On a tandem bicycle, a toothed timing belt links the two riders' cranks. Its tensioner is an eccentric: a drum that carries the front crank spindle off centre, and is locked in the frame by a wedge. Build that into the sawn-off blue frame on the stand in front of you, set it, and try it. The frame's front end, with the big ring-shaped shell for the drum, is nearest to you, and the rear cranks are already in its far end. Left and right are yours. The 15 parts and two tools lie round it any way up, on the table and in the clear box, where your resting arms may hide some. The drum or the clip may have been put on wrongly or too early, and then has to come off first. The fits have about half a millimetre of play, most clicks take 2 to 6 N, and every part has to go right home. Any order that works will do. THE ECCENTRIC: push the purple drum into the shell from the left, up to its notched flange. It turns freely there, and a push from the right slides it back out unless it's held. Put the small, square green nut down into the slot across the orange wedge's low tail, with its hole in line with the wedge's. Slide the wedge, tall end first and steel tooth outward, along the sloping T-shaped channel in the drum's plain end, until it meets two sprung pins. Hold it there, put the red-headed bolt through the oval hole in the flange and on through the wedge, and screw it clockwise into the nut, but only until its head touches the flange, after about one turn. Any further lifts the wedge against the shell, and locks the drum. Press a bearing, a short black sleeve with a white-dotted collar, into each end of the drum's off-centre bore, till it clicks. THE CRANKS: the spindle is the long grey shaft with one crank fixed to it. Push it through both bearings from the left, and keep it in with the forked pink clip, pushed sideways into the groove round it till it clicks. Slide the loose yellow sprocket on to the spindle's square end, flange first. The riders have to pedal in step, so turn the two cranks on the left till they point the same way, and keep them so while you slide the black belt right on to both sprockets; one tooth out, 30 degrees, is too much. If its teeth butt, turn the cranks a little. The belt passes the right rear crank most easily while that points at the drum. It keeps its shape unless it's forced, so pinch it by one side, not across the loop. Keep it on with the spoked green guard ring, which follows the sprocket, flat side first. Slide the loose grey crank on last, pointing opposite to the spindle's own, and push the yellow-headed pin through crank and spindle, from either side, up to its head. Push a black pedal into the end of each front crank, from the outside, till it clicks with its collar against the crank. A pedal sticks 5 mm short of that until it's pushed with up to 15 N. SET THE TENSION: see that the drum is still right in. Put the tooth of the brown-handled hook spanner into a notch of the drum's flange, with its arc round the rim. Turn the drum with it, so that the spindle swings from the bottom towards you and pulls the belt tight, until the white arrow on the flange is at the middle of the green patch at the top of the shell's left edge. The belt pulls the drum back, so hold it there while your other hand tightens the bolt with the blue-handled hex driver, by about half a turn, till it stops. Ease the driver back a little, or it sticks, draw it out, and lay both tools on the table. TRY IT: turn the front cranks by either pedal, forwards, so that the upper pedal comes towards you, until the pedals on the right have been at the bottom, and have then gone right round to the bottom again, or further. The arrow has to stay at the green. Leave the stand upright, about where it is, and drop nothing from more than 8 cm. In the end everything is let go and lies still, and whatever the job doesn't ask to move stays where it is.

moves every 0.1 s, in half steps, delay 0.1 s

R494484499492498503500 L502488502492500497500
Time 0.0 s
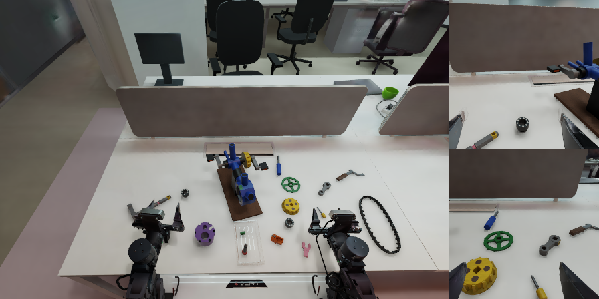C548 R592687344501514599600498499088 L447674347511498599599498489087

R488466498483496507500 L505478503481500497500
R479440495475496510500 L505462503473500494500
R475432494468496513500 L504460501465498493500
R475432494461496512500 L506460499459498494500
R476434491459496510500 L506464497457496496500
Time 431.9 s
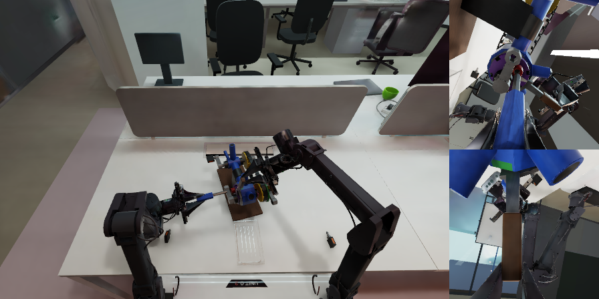C548 R512654353415550487527522406018 L481685356596501528487412546022

L510498503469500496490
L513498504463498493490
L511500504463498493490
L508500503469498494490
L504500501481498497490
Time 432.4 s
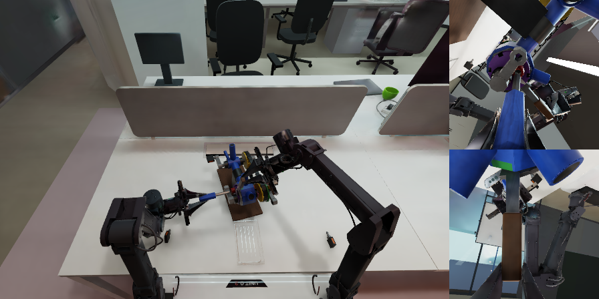C548 R512654353415550487527522406018 L484684356596503527485425565022

L502500502490498499490
hold
hold
hold
hold
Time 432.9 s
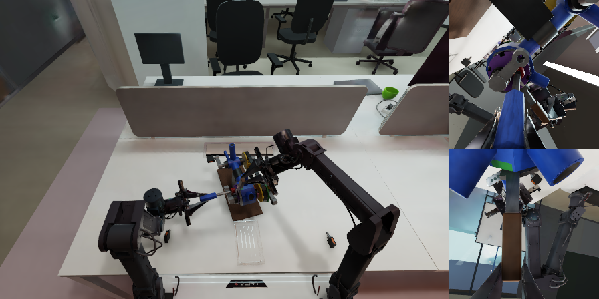C548 R512654353415550487527522406018 L484684356596505528483430569022

hold
L503500504
L505500503
L505500503
L505502503
L505502503
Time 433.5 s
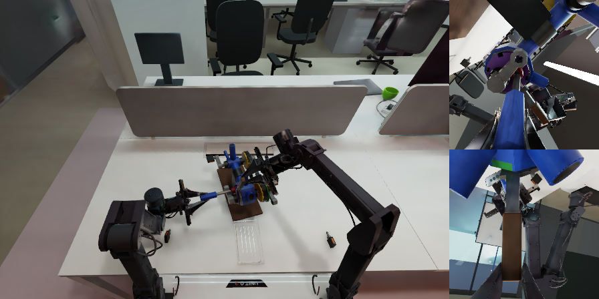C548 R512654353414550487527522406018 L485684357596504528483429569022

L507502503
L504502501
hold
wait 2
L506500501500502500490
L512500502
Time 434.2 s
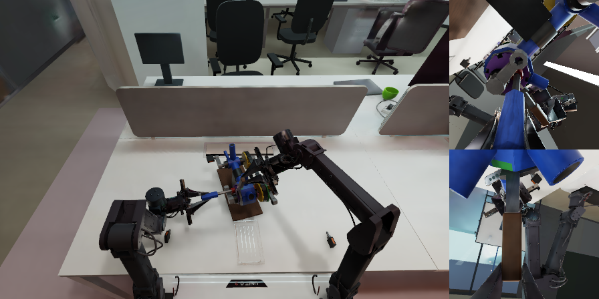C548 R512654353414550487527522406018 L486684357596505528483429569022

L512498502
L506498501
L504498499
L504498499
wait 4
L502498500542502510490
L500500500582504522490
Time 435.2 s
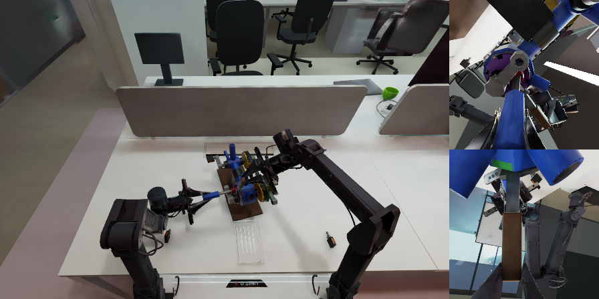C548 R512654353414550487527522406018 L487684357596505527484428567022

L498500498610506530490
L496500499618506533490
L495502497618506533490
L495502497620506533490
L495502497620506533490
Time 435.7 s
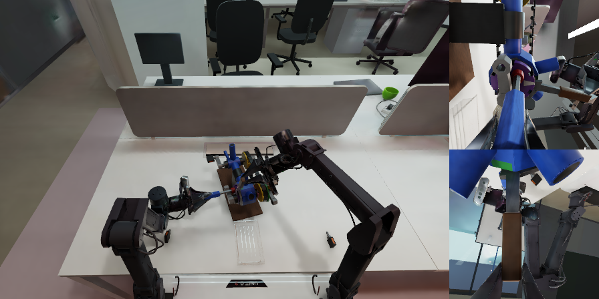C548 R512654353414550487527522406018 L488684357596504528506400495022

L495502497620506533490
L497502496620504535490
L497502496618504535490
L496504499618504533490
L496504499618504533490
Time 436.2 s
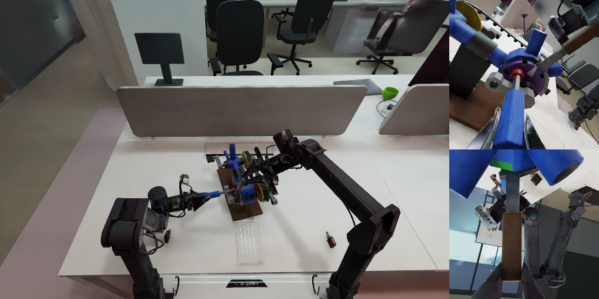C548 R512654353414550487527522406018 L488684357596503528525446420022

L496502499618504533490
L496504499618504535490
L496502499620504535490
L494502499618504533490
L494502499580502523490
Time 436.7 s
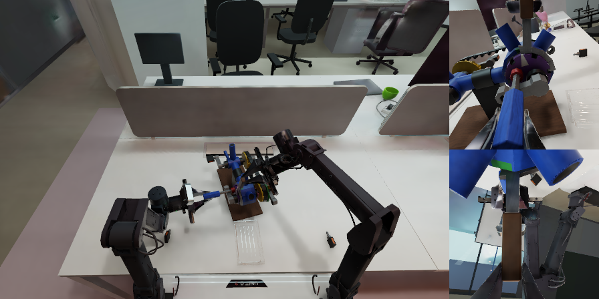C548 R512654352415550487528522407018 L488685357596503527525533409022

L496500499542502512490
L497500496519502505490
L497500496508500503490
L495500497
L496500499
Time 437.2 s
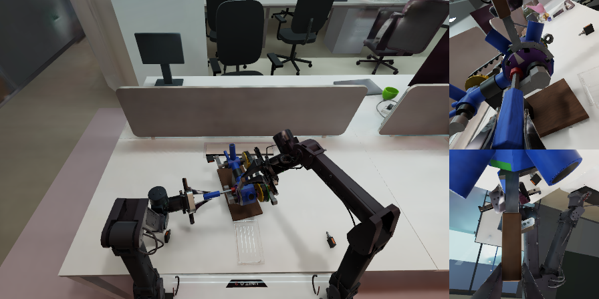C548 R512654352415550486528522407018 L488685357596503527521556420022

L497500496
L497500496
hold
hold
hold
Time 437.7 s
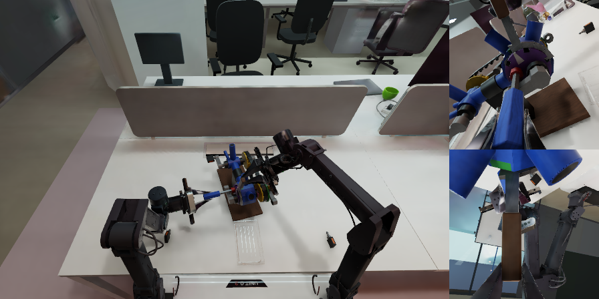C548 R512654352415550486528522406018 L488685357596503528521557421022

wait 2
L497500496538504511490
L498500498576504521490
L497498496565504519490
L499498496538504509490
L499498496515504504490
L499496496508504501490
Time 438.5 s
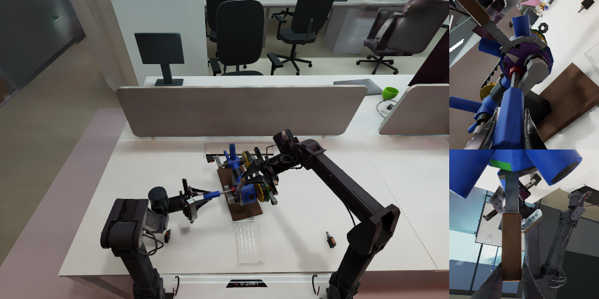C548 R512654352415550487528522406018 L488686357596503528514580442023

L499498494506504501490
L499496494
L499498496
L499498496
L499498494
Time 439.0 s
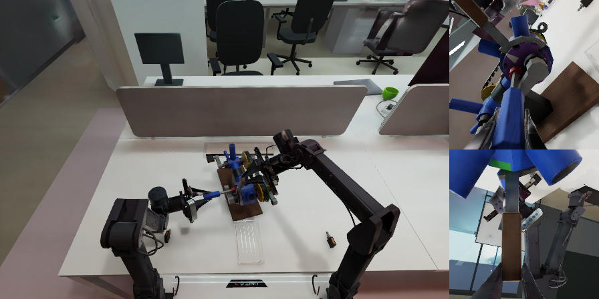C548 R512654352415550487528522406018 L488686357596503528514581444023

L499498494
L499498496
L499498496
L499498496
L499498494477502493490
L499498494454502487490
L493498493458502486490
L487500494473502492490
L489502496485502496490
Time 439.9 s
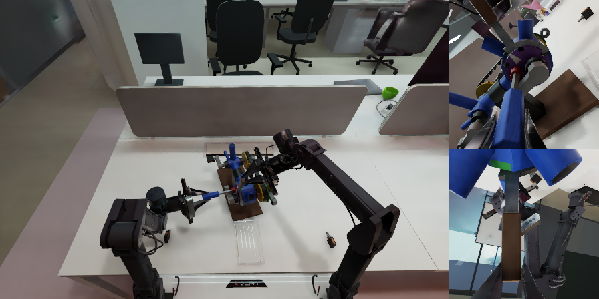C548 R512654352415550487528522406018 L486685356596502527517573433023

L492504497486500498490
L488504502486498498490
L487506506486496498490
L491506507488494498490
L497508508488494498490
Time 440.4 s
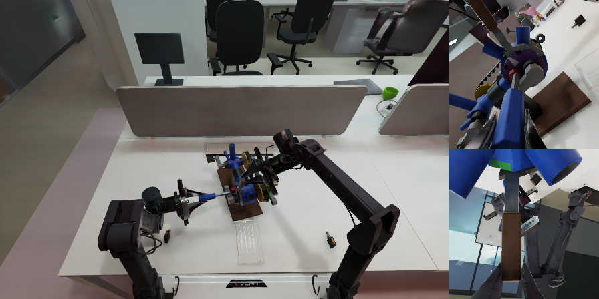C548 R512654352415550487528522406018 L483684354597502523514572432023

L501508510486494498490
L501508510486494498490
L502508512486492498490
L502508512486492498490
L501508510488494498490
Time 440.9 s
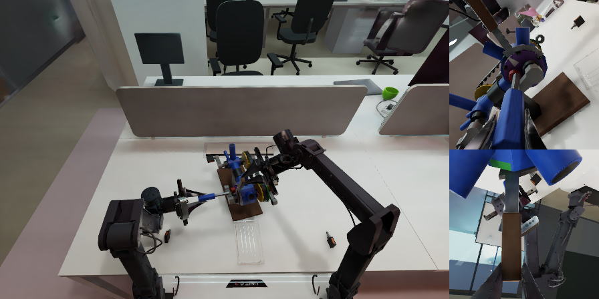C548 R512654352415550487528522406018 L483684354597502523515571431023

L501506506492496499490
hold
hold
hold
hold
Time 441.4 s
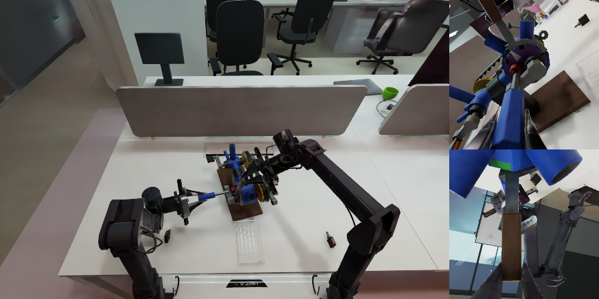C548 R512654352415550487528522406018 L483685356597503525517568428023

R499502494504500501490
R500502486510500503490
R501500480508500503490
R503496477
R503496479
R505494477
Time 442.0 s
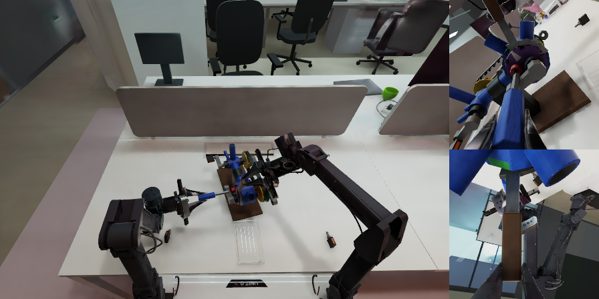C548 R512654351414549490526527407018 L483685356597503525517568429023

R506492473
R506492469
R506492469494498501490
R504492475494496501490
R503492479492496501490
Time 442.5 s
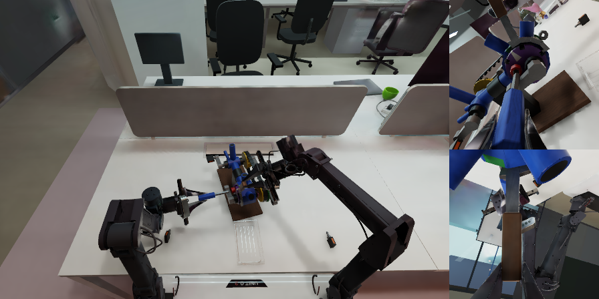C548 R513654349414550492525530408018 L483685356597503525517568429023

R503492479492496501490
R503492479492496501490
R503492479492496501490
R501492482494496501490
R500492488
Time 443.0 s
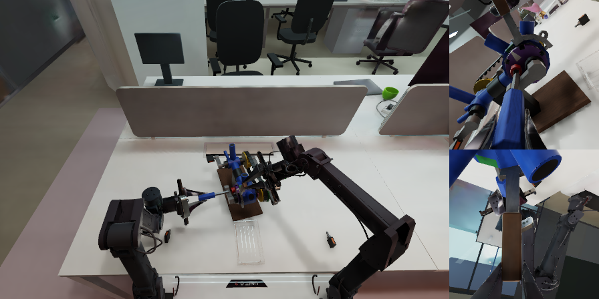C548 R513654348414551491526527407018 L483685356597503525517568429023

R499494492
R497494494
R497496496
hold
hold
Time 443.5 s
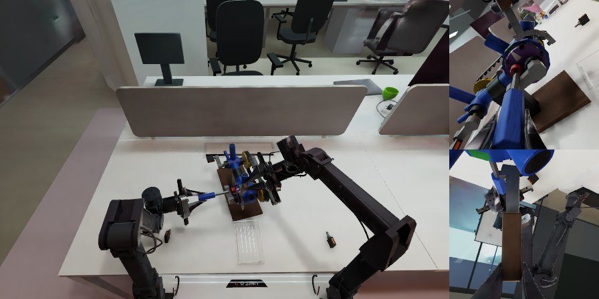C548 R513653346414550489527526407018 L483685356597503525517568429023

hold
R500472498502498502490 L475500494
R497444496503496504490 L452500487
R499428492510490511490 L442500490496496499490
R502434488512486512490 L445500498492492499490
R503450490512486510490 L460500502494492499490
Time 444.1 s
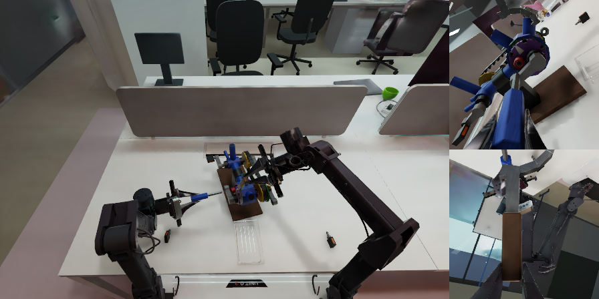C548 R513642345412546489529533410018 L475685355596503529519567428023

R512454500519488507490 L462502514486488498490
R520454509527490506490 L459502526477484495490
R532466526534496499490 L461506536469478496490
R538484541537502492490 L467512539465476497490
R543508558536508481490 L473518538463476495490
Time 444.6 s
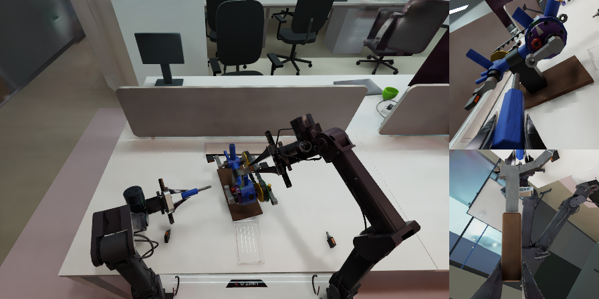C548 R517629347410543492533554422018 L466685360591507541531555422023

R547520570534514473490 L476520540463476495490
R551528571530516469490 L480522539463478495490
R555530569526516468490 L481528537463478495490
R540526549517512477490 L489522524473486496490
R541528546513512476490 L491524524475486498490
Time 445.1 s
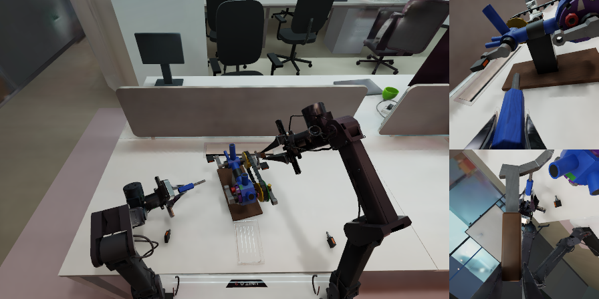C548 R527630361419557512536565434018 L461690369583518554546533418023

R548528554516514473490 L490530528473484498490
R546528550513514476490 L492528525477486497490
R550530551512514474490 L492538525477486497490
R554530553514514470490 L492548527477486497490
R552530549512514472490 L492544525482486499490
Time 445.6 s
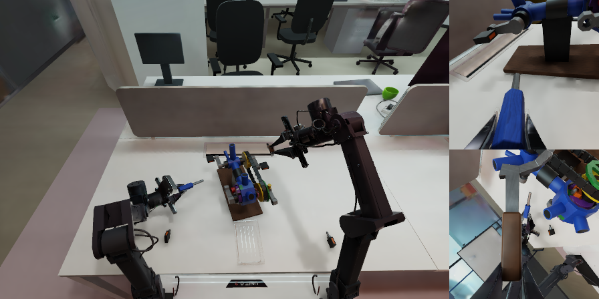C548 R537634371430567525542567438018 L459698375576528558556517419023

R557530546510514472490 L495536519490492499490
R562530550510514470490 L498536514496496499490
R559530546508512471490 L497534510498498498490
R561530546508514471490 L499528506
R566530547510514470490 L501526504
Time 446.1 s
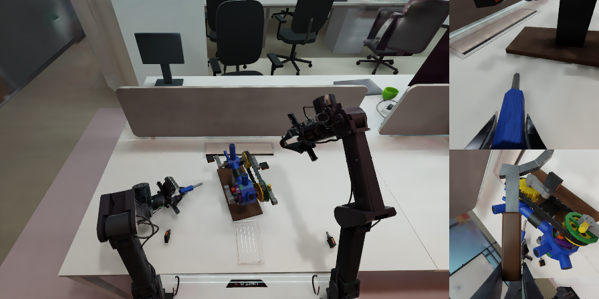C548 R549638381447576537549563440018 L458708378573533560561510421023

R562524548512514472490 L502522502
R562532548508512471490 L502520502
R564540547504512469490 L502520502
R567546543500512470490 L500522500
R572548536497512468490 L502512500
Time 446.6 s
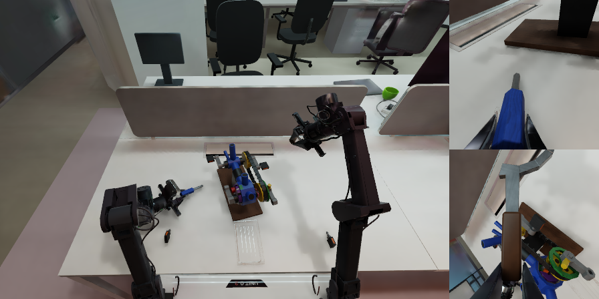C548 R561644390465582545556557439018 L458714378573533560561510421023

R576546533497512466490
R573544532497512466490
R579540527497514466490
R584534524497514464490
R580528523499512466490
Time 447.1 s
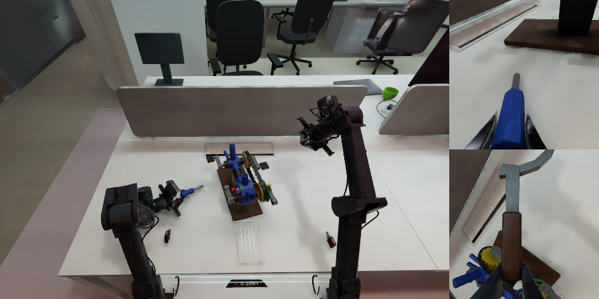C548 R575653396485588544562543434018 L458715379573532561560511421023

R582516518501514465490
R584504520505514465490
R586508520503514465490
R582526520499514466490
R577548513493516469490
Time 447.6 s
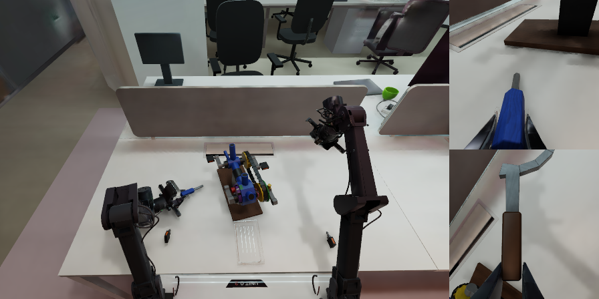C548 R592656399509589545564529429018 L458715379573532561561511421023

R574552507493516469490
R567538504498514472490
R558540494498512474490
R550550485497512476490
R547558479497514478490
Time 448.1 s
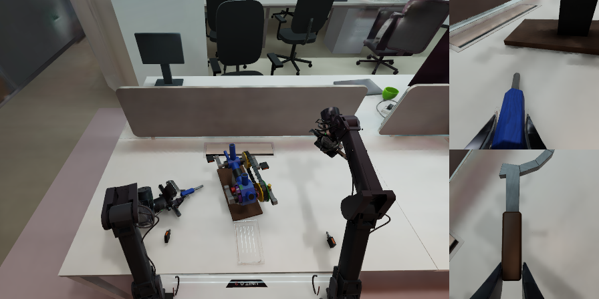C548 R603670398526589537563513423018 L458715379573532561561511421023

R537534489502512484490
R530532483502510486490
R528540472502510486490
R529556461498512484490
R525534476500510488490
